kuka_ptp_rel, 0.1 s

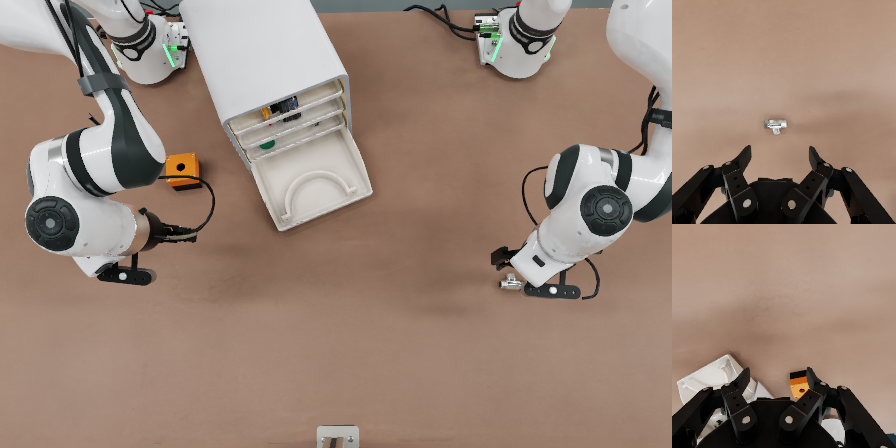R joints 12 28 5 -91 5 104 21, 578 -334 190, -27 2 -96, -10 -100 0, 90. L joints -6 29 -7 -102 8 130 -11, 639 405 122, -1 3 -100, -10 -99 -3, 90. Camera 865 30 1038, -34 -2 -94, 0 100 -2

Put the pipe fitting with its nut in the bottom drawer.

R: GRIP(89.7)
L: PTP_REL {A1 0.14, A2 0.35, A3 0.18, A4 0.16, A5 0.22, A6 0.21, A7 0.21}
L: GRIP(89.6)
